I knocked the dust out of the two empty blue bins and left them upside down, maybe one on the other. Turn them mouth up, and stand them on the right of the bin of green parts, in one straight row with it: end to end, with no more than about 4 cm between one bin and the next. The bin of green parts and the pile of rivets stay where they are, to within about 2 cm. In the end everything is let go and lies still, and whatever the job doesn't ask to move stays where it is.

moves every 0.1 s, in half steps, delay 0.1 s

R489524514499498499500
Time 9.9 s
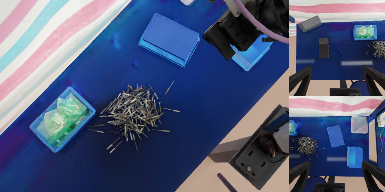C580 R539662313467589530568501573090 L443660213464588532570502571090

R478548529496496496500
R471570539489492494500
R465576544484490490500
R462572544483486492500
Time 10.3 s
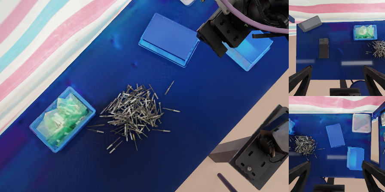C580 R536669316470592525567502574090 L443660213464588532570502571090

R471546527489488497500
R473546524486486497500
R473550524483486497500
R469566531477484495500
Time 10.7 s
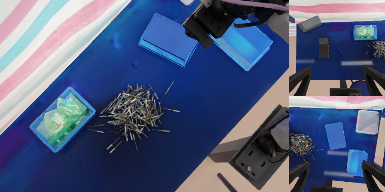C580 R532679322473595516563505577090 L443660213464588532570502571090

R473548524483486497500
R473542524482486499500
R472540523480484500500
R471552527473482499500
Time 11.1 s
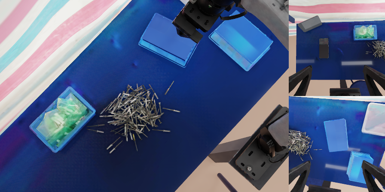C580 R528690327477597504559510580090 L443660213464588532570502571090

R476570519465480496500
R479572513462480496500
R483556503465482496500
R489546494465484499500
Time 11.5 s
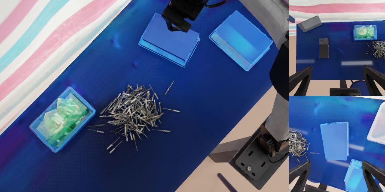C580 R523703334481598489552519583090 L443660213464588532570502571090

R493538487465486499500
R497532486465488499500
R500528483467490499500
R503522477473492499500
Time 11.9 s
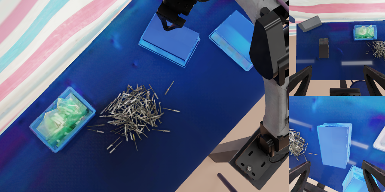C580 R521711336483596477547528583090 L443660213464588532570502571090

R505514474477494500500
R504510476482496502500
R504510479483498500500
R504514482483498500500
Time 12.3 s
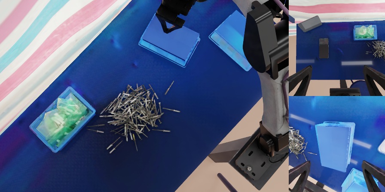C580 R521714336484595472545532583090 L443660213464588532570502571090

R504516482483498500500
R503516483483500500500
R503508483486500500500
R503502483487500502500
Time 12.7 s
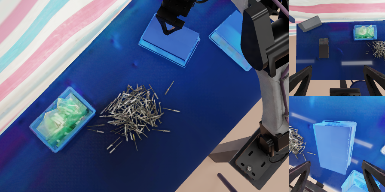C580 R521717336485594469544534583090 L443660213464588532570502571090

R501498484487500502500
R501500484489500500500
R503498486489500500500
R503498486489500500500
R503498486489500500500
R501498484489500500500
R503498486489500500500
R504498484489500500500
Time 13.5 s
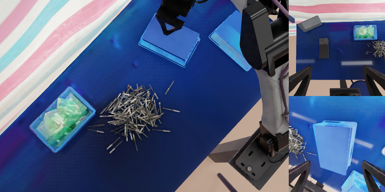C580 R521717336485594469544535583090 L443660213464588532570502571090

R504498484489502500500
R504496484489502500500
R504496484490502499500
R504498484490500499500
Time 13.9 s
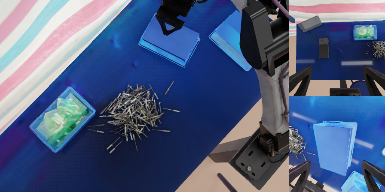C580 R521717336485594468544535583090 L443660213464588532570502571090

R504498484490500499500
R504498484490500499500
R504498484490500499500
R504498484490500499500
R504496487492502500500
R504496490494502500500
R503496494
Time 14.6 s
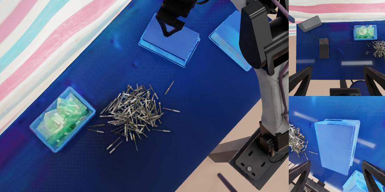C580 R521717334485593465544538582090 L443660213464588532570502571090

R501498496
R501498496
R501498496
R501498496
R504516490
R504536482
R500548475
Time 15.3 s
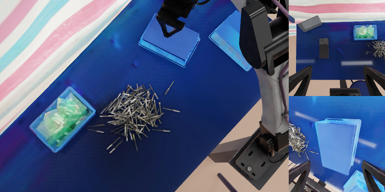C580 R522719333485592464544539581090 L443660213464588532570502571090

R488542480
R479524490509504506500
R472512492511502506500
R473504493510502507500
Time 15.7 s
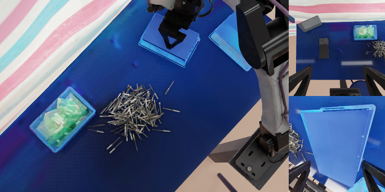C580 R523727328487591460546541579090 L443660213464588532570502571090

R477498495510502507500
R483502500510502507500
R486506503511502506500
R484510504510500504500
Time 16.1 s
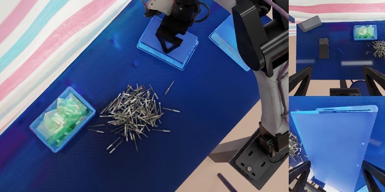C580 R522730327486591460546541579090 L443660213464588532570502571090

R486516506510500504500
R487514504514500500500
R487514504520500497500
R486506503531498488500
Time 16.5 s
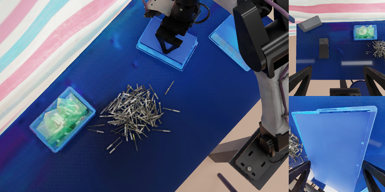C580 R521730326484591461546541578090 L443660213464588532570502571090

R486500500542498483500
R486494500552498475500
R489496503558500472500
R492496506559502471500
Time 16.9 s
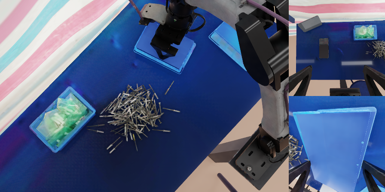C580 R519728323491596474546527584090 L443660213464588532570502571090

R493496507560504470500
R494500509560506470500
R496502507562506471500
R497502509560508472500
